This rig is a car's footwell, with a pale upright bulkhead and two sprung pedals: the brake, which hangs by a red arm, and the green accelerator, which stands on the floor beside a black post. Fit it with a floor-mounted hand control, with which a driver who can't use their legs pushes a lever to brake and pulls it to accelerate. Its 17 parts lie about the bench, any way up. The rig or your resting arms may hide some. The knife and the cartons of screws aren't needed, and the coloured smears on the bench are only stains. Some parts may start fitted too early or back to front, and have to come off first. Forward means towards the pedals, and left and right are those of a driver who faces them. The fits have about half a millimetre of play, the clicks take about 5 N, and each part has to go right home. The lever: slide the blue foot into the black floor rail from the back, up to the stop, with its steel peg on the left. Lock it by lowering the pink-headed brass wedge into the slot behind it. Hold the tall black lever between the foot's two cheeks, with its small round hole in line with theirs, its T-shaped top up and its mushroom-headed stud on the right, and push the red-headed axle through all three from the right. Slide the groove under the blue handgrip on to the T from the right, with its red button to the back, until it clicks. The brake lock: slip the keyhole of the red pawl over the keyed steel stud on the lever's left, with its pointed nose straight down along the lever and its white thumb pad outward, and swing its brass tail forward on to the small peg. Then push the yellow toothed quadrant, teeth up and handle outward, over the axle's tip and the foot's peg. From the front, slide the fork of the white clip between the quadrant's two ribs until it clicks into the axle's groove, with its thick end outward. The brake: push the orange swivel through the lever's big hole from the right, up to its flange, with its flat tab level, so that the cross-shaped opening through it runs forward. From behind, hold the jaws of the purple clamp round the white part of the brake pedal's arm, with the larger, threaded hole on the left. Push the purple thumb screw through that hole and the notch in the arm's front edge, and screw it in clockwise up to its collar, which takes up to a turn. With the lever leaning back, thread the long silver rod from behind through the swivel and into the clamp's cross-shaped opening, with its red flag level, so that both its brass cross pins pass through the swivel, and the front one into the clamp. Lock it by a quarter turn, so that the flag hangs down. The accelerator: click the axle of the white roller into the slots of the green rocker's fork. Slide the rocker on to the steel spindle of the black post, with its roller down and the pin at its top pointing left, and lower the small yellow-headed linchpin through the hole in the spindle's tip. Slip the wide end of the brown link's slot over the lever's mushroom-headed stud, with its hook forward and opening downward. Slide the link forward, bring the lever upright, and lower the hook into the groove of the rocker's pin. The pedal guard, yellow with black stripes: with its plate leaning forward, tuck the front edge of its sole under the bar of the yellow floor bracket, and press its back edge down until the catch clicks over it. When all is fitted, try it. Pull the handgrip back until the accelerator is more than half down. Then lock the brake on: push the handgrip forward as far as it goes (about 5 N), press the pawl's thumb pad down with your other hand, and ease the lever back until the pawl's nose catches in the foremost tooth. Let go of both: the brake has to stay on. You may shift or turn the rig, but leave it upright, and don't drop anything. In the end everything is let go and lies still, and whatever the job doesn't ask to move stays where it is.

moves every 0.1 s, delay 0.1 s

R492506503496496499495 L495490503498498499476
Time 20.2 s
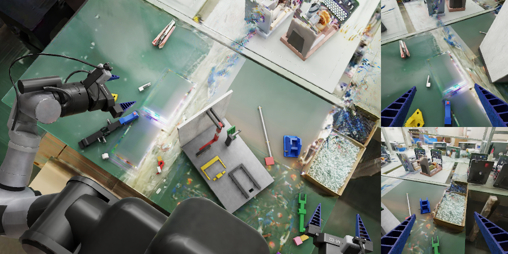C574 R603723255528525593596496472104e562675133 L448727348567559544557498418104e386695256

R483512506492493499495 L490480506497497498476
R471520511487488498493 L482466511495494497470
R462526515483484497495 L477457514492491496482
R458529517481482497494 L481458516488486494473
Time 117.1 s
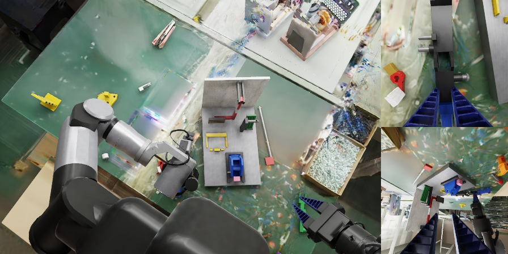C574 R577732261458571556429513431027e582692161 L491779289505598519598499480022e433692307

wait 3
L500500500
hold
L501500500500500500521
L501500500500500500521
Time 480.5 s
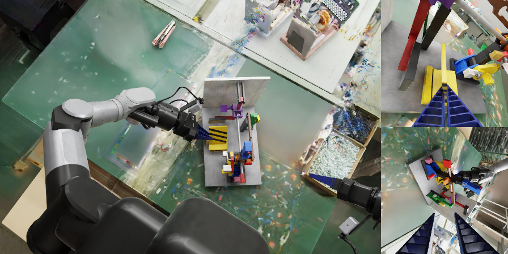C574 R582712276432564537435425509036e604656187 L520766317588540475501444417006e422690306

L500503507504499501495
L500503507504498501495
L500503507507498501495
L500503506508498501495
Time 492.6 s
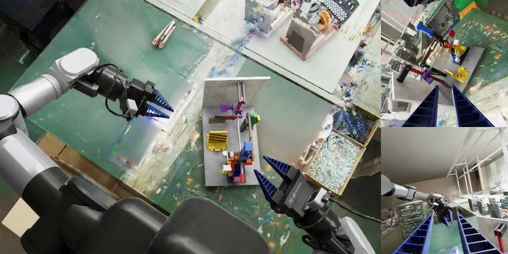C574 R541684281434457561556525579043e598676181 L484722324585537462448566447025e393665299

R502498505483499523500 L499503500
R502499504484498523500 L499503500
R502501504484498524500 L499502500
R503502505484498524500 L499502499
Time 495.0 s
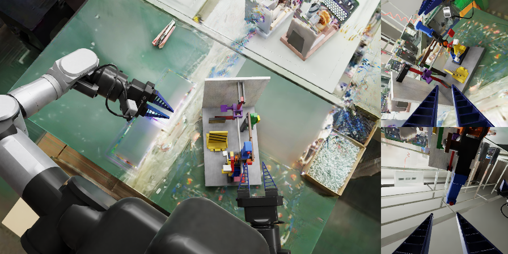C574 R542710285496495600402517497043e585693167 L484723324585537462448566447025e393665299

R493508500495499513500e492506495
R494507503496500509500e492507496
R497504506497501507500
R497503508498500505500
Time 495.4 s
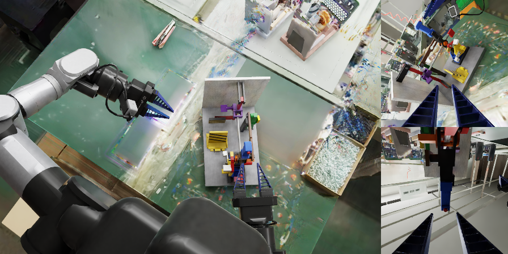C574 R540714286496501600400501496043e582695166 L484723324585537462448566447025e393665299

R498500506
R500500502
hold
hold
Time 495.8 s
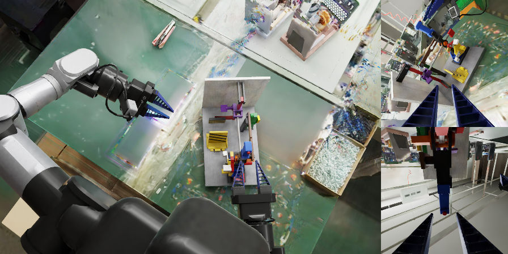C574 R540714288495501600400499495043e582696168 L484723324585537462448566447025e393665299

R499501508
R499501515
R500499512
R500500509
R499501510
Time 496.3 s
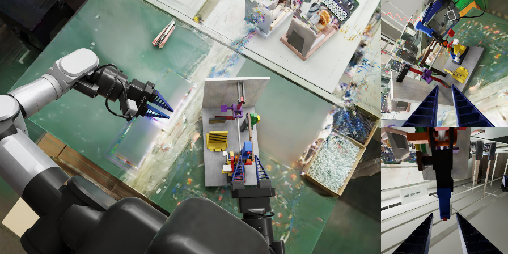C574 R539714292495501600400499495043e581698170 L484723324585537462448566447025e393665299

R499500510
R500500506
R500500505
R500500506
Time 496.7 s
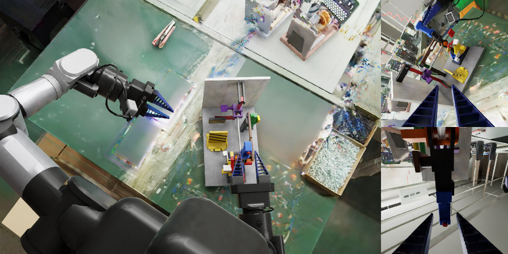C574 R539714295495501600400499495043e581700173 L484723324585537462448566447025e393665299

R499500507
R499500507
R500500506
R500500503500501500460
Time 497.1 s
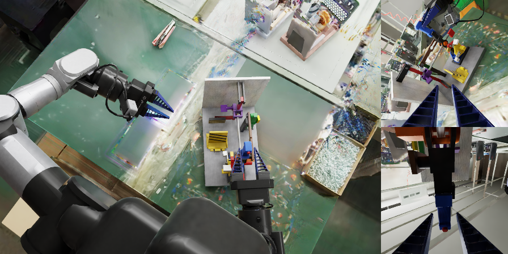C574 R539714298495501600400499495043e580701174 L484723324585537462448566447025e393665299

R500501501500501500460
R500501500500500500472
R500501500500500500481
R500501500499500500481
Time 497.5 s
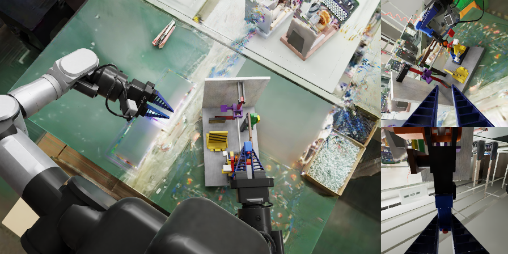C574 R539714298496501600400500496020e580701175 L484723324585537462448566447025e393665299

R500501500499500500481
hold
hold
hold
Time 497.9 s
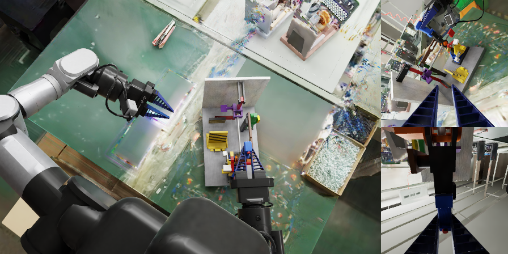C574 R539714298496502600400499496020e580701174 L484723324585537462448566447025e393665299

hold
R500501492505500500490
R501500485509501501490
R501502490505501500490
R500502491504500500490
R501501489506500500490
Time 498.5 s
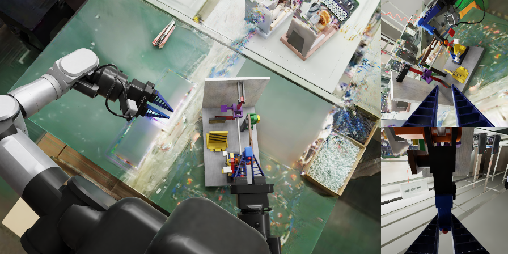C574 R539713294496492600400499496020e579702172 L484723324585537462448566447025e393665299

R501502489506500500490
R500502494503500500490
R500502495502500500490
R500501494503500500490
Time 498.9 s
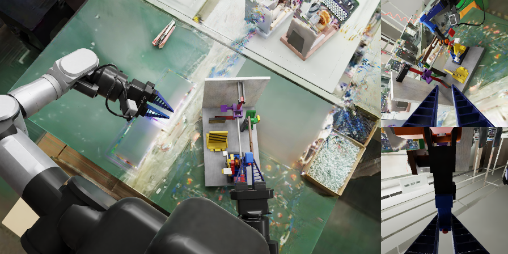C574 R540714290496485599400499496020e579702172 L484723324585537462448566447025e393665299

R500502493504500500490
R500501495503500500490
R500501495503500500490
R500502494503500500490
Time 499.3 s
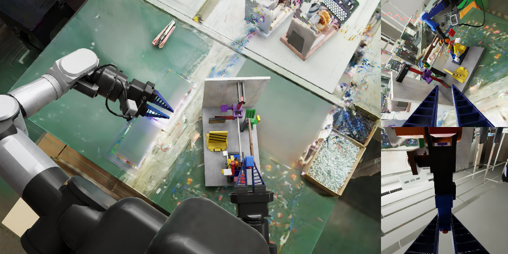C574 R540714288496481598400499496020e578702172 L484723324585537462448566447025e393665299

R499501497
R499501499
hold
hold
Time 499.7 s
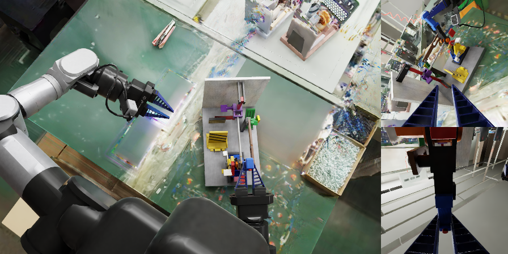C574 R540714287496479598400500496020e578702172 L484723324585537462448566447025e393665299

R499500510494500500490
R498500520488500500490
R498500523486500500490
R498501522486500500490
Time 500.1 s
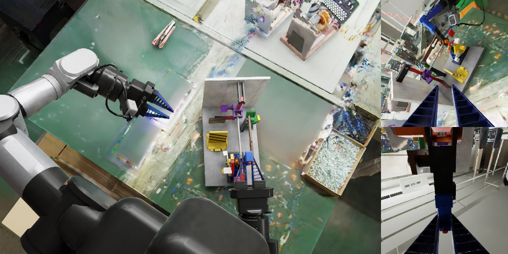C574 R540713294497492600400500497020e579702173 L484723324585537462448566447025e393665299

R498502522487499500490
R498503521487499500490
R499504522487500500490
R499505520488500500490
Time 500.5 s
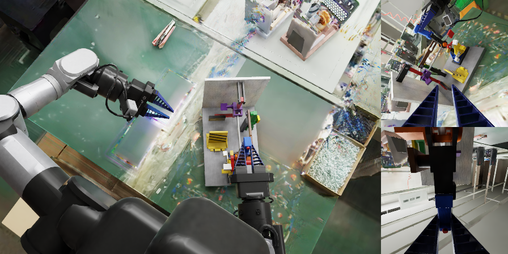C574 R539714304497512599400500497020e581702178 L484723324585537462448566447025e393665299

R498504513492500500490
R499504510493500499490
R499504510493500499490
R499504509494500500490e504497515
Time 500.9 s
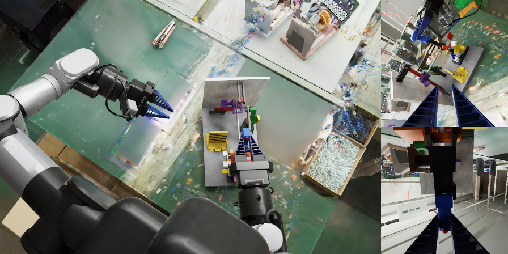C574 R539716309497524597400500497020e585699188 L484723324585537462448566447025e393665299

R499503505496500500490
R500503505497500500490
R500503505497500500490
R500504506496500500490
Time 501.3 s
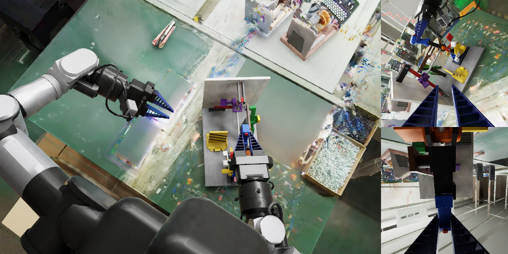C574 R539717311496528596400500496020e586698192 L484723324585537462448566447025e393665299

R500503504
R500503504497501500490
R500504504497501500490
R499503503
